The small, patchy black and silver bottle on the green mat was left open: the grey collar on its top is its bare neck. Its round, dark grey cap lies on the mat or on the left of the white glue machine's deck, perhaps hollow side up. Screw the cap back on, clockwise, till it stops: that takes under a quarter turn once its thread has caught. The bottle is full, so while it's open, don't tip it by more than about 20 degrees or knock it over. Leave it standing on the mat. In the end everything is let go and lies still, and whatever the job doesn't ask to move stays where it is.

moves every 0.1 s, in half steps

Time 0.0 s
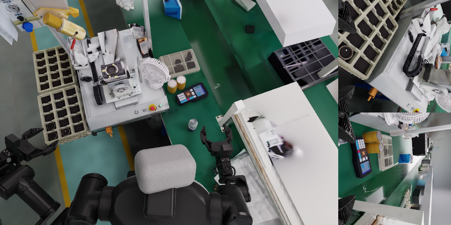C570 R562765332494528596600499506093e570738183 L367763321545558568582503442093e401747224

L509502504500504504500e496496493
L537506515497512515500e490484476
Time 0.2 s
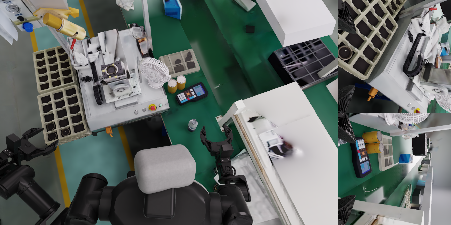C570 R562765332494528596600499506093e570738183 L367763321545558568581504442093e401747223

L582516523492524527500e478466453
L639532520491538530500e468446438
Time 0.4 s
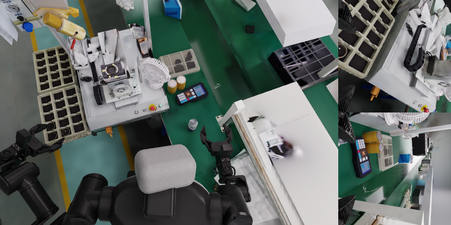C570 R562765332494528596600499506093e570738183 L377765325544565562574512434093e398742218

L695552502491548525500e466432430
L737564466490552515500e465424433
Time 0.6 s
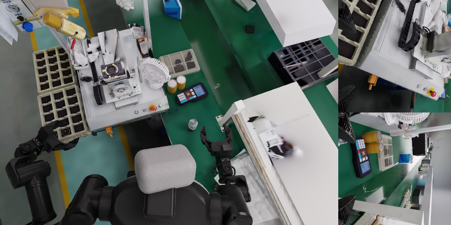C570 R562765332494528596600499506093e570738183 L397769326548570554562517423093e394735211

L758562428488552502500e467420441
L744548401488546490500e471424454
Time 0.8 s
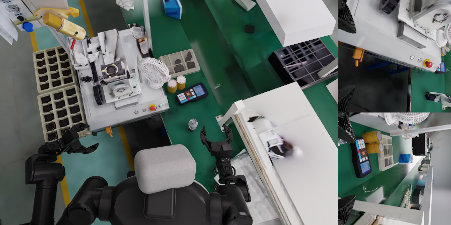C570 R562765332494528596600499506093e570738183 L416774321553571546551515416093e392730207

L700530400488534486500e478438466
L627514424489520488500e487460480
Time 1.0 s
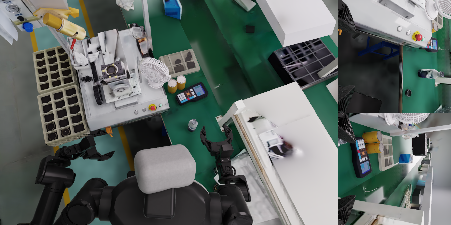C570 R562765332494528596600499506093e570738183 L439777310563569534540509409093e389723203

L555506462495508494500e494482492
L512504489
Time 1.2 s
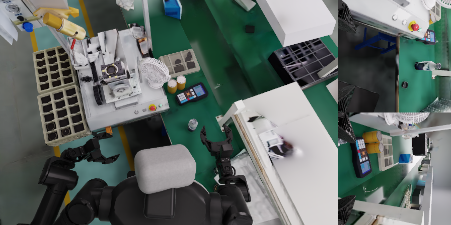C570 R562765332494528596600499506093e570738183 L443777308565569532538507408093e389721202

hold
hold
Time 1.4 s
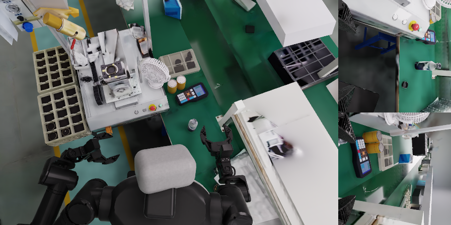C570 R562765332494528596600499506093e570738183 L443777307565569532538507408093e389721202

hold
L503502501e499502503
L508506503499500498500e503510505
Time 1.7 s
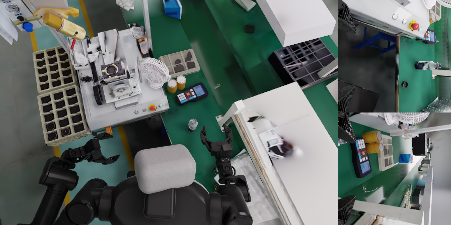C570 R562765332494528596600499506093e570738183 L444778307565569532538507408093e389721202

L519512506497502495500e506524512
L531520508496502493500e512536519
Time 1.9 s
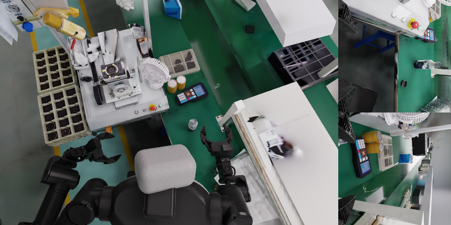C570 R562765332494528596600499506093e570738183 L446779308567568531538505407093e390724204

L544526511495502491500e516546526
L558528512494506488500e519554533
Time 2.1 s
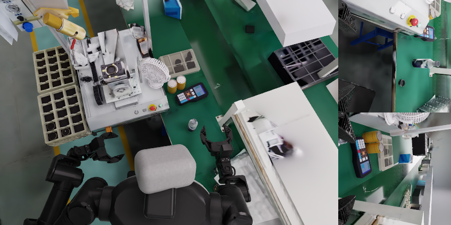C570 R562765332494528596600499506093e570738183 L451782309569566529537502407093e391728206

L574530516493508486500e523562544
L588530517493510486500e527564551
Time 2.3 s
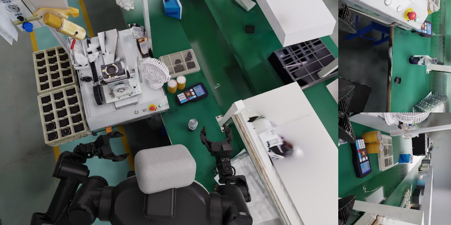C570 R562765332494528596600499506093e570738183 L458785310572564525534498406093e394734211

L602528514494516488500e532566560
L615526512494520488500e534566570
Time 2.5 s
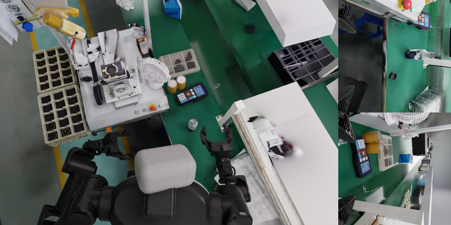C570 R562765332494528596600499506093e570738183 L468788311576562519528495404093e397741217

L625522509494524489500e537562580
L631518504495528494500e539558588
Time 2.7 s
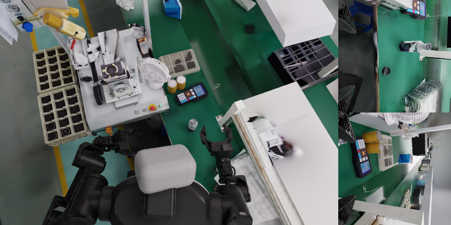C570 R562765332494528596600499506093e570738183 L476790312579560514523493403093e399745222

L634514497495532496500e541550596
L633510491497534499500e541542600
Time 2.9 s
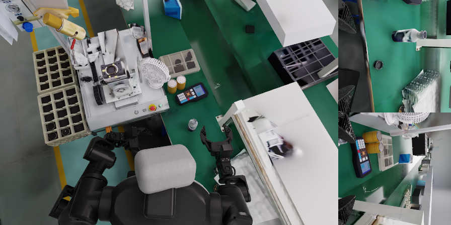C570 R562765332494528596600499506093e570738183 L492792312580560502509490401093e404751234

L623512485501536506500e543532604
L614510481504538512500e542524607
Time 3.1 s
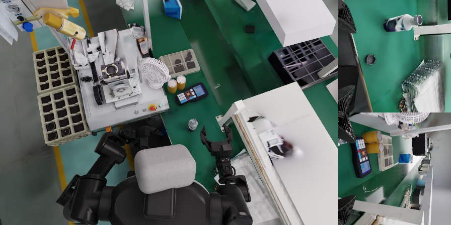C570 R562765332494528596600499506093e570738183 L501794311579561495501491400093e407754241

L600512479506538515500e542514607
L584516479508538519500e541504605
